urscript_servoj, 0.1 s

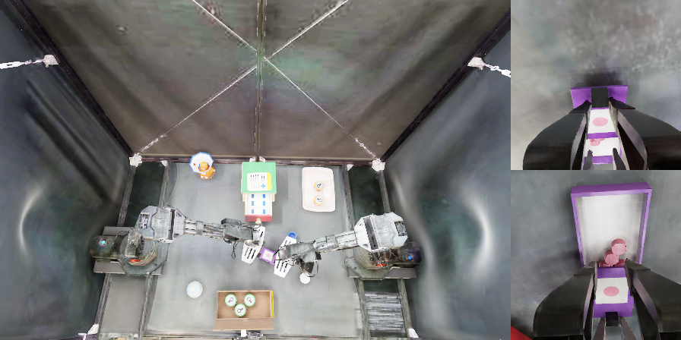R joints 6 11 28 -5 46 -150, -27 -95 34, 4 10 -99, -93 36 0, 21. L joints 3 27 8 -5 45 -153, 3 -15 32, -8 -20 -98, 93 -36 0, 13. Camera -212 17 1258, 43 -1 -90, 1 -100 1
servoj([0.1100, 0.1967, 0.4958, -0.0831, 0.7944, -2.6170]) # right
rq_move(183) # right
servoj([0.0601, 0.4627, 0.1348, -0.0890, 0.7937, -2.6768]) # left
rq_move(208) # left

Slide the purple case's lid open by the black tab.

servoj([0.1169, 0.1933, 0.4907, -0.0855, 0.7991, -2.6123]) # right
rq_move(186) # right
rq_move(255) # left
